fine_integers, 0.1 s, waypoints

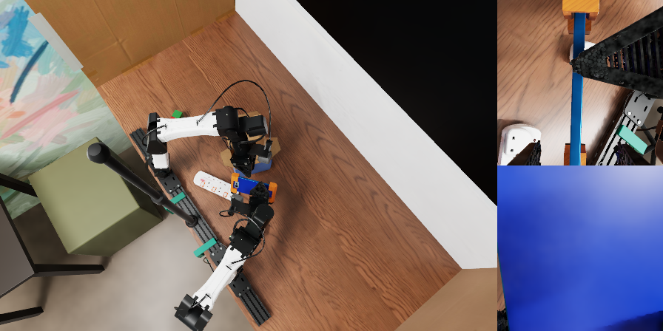R 252 -95 217, 60 62 -51, 35 37 86, 76. L 260 -21 280, -11 -61 -78, -71 -50 49, 35. Camera 56 -272 1349, 19 24 -95, 81 -59 1
25229,-9507,21747,9137,22643,12915,7552,26018,-2060,28023,22683,-10114,2011,3459

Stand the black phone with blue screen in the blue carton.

25229,-9507,21747,9197,22660,12876,3460,25648,-4265,24523,22666,-10109,2031,3422
